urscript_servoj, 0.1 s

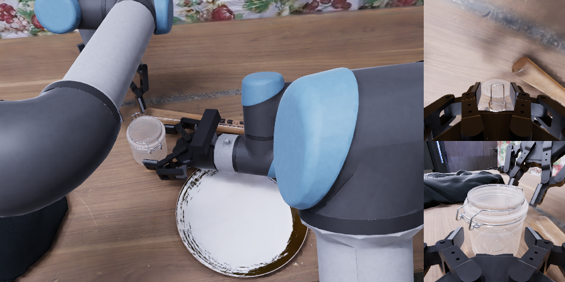R joints -178 -44 91 -12 33 -211, 614 109 36, 42 85 -31, 90 -44 0, 85. L joints -192 -36 53 -80 -107 -30, 698 157 63, -49 -20 -85, 37 -93 0, 42. Camera 95 56 793, 56 -7 -82, -13 -99 0
servoj([-3.1128, -0.7719, 1.5935, -0.2089, 0.5685, -3.6775]) # right
rq_move(0) # right
servoj([-3.3596, -0.6235, 0.9179, -1.3883, -1.8717, -0.5281]) # left
rq_move(129) # left

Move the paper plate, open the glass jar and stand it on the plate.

servoj([-3.0943, -0.7540, 1.5674, -0.2181, 0.5855, -3.6574]) # right
servoj([-3.3637, -0.6327, 0.9337, -1.4015, -1.8746, -0.5310]) # left
rq_move(130) # left
